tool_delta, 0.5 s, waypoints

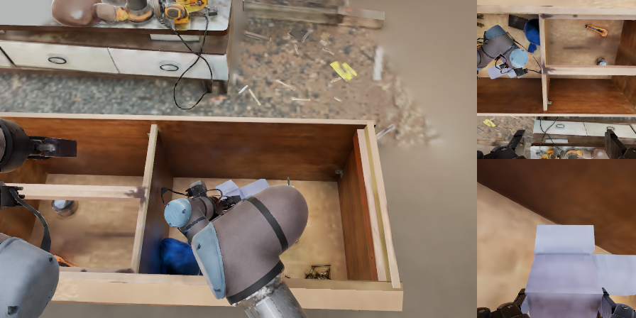R -27 1282 491, 44 82 37, 83 -53 18, 77. L -330 601 334, 1 89 46, -100 0 3, 87. Camera 1408, 0 89 46, 100 0 0

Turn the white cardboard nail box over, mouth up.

R565517542500553603499
